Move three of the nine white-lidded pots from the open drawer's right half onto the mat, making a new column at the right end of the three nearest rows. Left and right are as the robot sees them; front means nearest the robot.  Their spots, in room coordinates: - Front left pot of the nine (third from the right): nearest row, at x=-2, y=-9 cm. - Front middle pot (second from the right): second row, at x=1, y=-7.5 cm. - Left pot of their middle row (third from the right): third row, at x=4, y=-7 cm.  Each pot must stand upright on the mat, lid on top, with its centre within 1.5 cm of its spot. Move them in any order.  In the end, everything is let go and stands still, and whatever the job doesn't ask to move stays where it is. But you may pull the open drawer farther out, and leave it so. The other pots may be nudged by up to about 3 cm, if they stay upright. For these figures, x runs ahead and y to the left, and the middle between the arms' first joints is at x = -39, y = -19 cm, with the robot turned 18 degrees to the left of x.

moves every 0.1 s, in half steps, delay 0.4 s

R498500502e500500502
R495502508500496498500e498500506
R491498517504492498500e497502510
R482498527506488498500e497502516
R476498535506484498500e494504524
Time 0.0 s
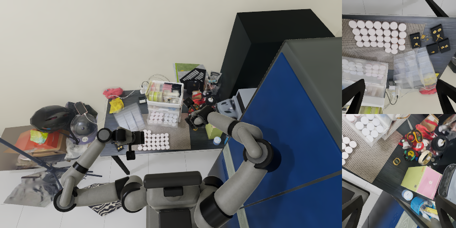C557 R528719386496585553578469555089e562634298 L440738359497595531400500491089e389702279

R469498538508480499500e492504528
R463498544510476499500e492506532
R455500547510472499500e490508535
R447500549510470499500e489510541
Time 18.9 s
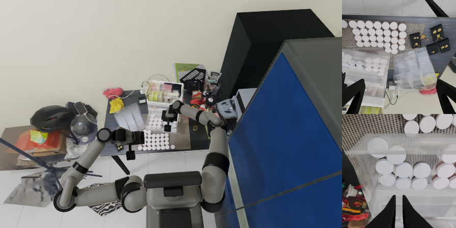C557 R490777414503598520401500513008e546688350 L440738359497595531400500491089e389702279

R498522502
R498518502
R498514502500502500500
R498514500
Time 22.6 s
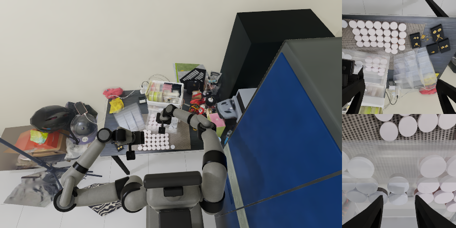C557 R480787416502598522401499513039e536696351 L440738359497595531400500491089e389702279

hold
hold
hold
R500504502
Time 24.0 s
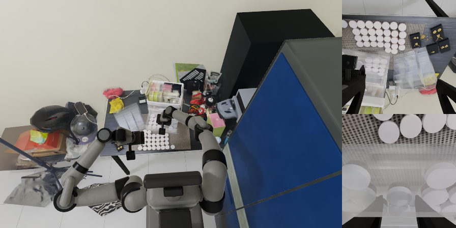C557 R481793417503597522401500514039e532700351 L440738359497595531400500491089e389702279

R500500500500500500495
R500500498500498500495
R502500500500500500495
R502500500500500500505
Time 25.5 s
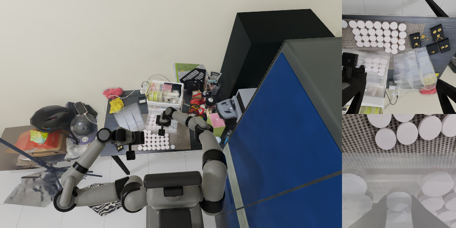C557 R480792415501598521401499512028e534699351 L440738359497595531400500491089e389702279

R531468430518500495500
R536488442520504495500
R530492444520502495500
R524506443518498497500
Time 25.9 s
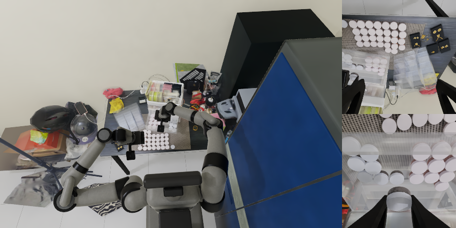C557 R480773411501596527401498512028e543687350 L440738359497595531400500491089e389702279

R521520449518498497500
R523528457516500497500
R513542479508498501500
R510560497502498500500
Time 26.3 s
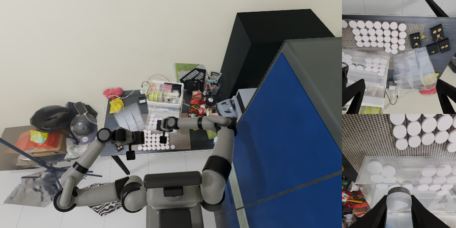C557 R484773396504592538401499511028e554680346 L440738359497595531400500491089e389702279

R512570505502498500500
R506576496
R502572502500496502500
R504568506
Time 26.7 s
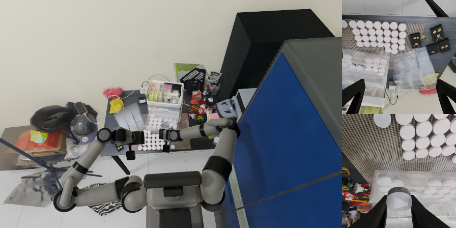C557 R488779389504588546400500509028e556682344 L440738359497595531400500491089e389702279

R505564514
R501556522
R501544522
R495526516
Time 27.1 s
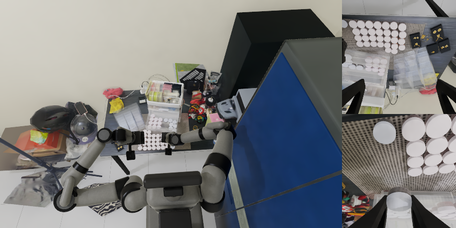C557 R491794390503588547400500507028e554691346 L440738359497595531400500491089e389702279

R493520516
R495518518
R497518516
R497516512
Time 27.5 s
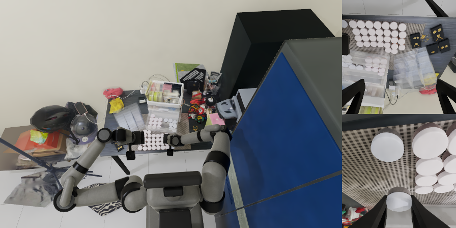C557 R493804393504588547400500507028e552698346 L440738359497595531400500491089e389702279

R495512512
R495508510
R495508508
R496510506
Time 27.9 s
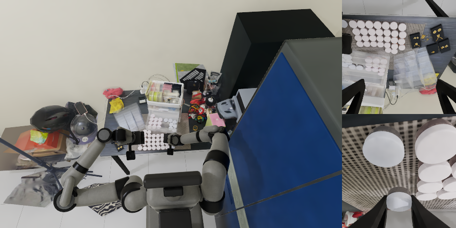C557 R493808395504588547400500507028e550701346 L440738359497595531400500491089e389702279

R496514504
R496510502
R494502502
R496498504
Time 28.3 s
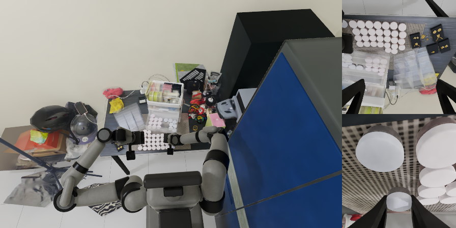C557 R493810397504588547400500507028e549703346 L440738359497595531400500491089e389702279

R496498506
R496498506
R496498506
R498500504
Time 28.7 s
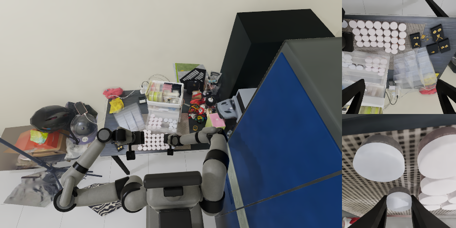C557 R493812396504588546400500507028e549705346 L440738359497595531400500491089e389702279

hold
hold
hold
hold
hold
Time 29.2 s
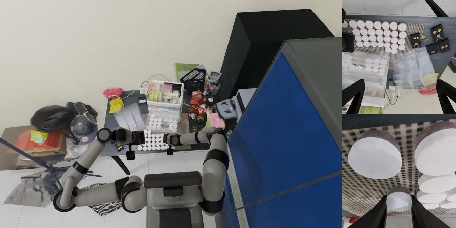C557 R492812397503588547400500507028e549705346 L440738359497595531400500491089e389702279

hold
R506498500500500500514
R512496501500500500508
R511474491
R507454478
R505420482
R511400489500506496500
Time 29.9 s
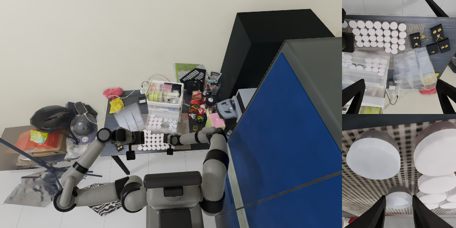C557 R492812397503588547400500507035e549704346 L440738359497595531400500491089e389702279

R514390493502506496472
R515390491502506496472
R511398511494508498487
R508408531484508499500
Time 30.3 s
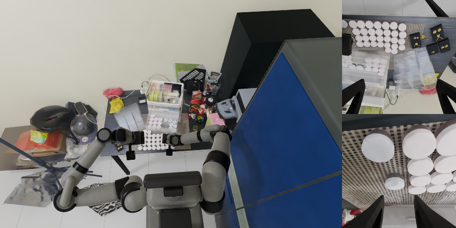C557 R490801392501589546400498505036e553697346 L440738359497595531400500491089e389702279

R510442557476508500500
R514480569470508500500
R513500545480508499500
R498522528478504501500
